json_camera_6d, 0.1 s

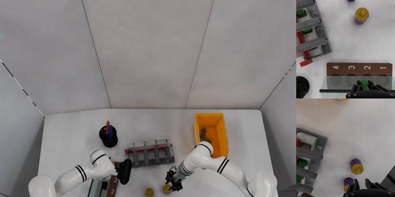R 95 384 1222, -30 60 74, 48 77 -42, 24. L -182 372 1241, -6 47 88, -18 86 -47, 16. Camera 1359, 0 -48 -88
{"right": {"position": [0.095, 0.384, 1.222], "rotation": [0.823, -0.233, 0.519, 0.482, 0.769, -0.420], "gripper": 0.024}, "left": {"position": [-0.182, 0.372, 1.241], "rotation": [0.981, 0.189, -0.034, -0.182, 0.862, -0.473], "gripper": 0.016}}

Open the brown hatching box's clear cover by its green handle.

{"right": {"position": [0.095, 0.384, 1.221], "rotation": [0.823, -0.232, 0.518, 0.482, 0.767, -0.422], "gripper": 0.025}, "left": {"position": [-0.198, 0.366, 1.234], "rotation": [0.982, 0.114, -0.153, -0.175, 0.862, -0.475], "gripper": 0.013}}
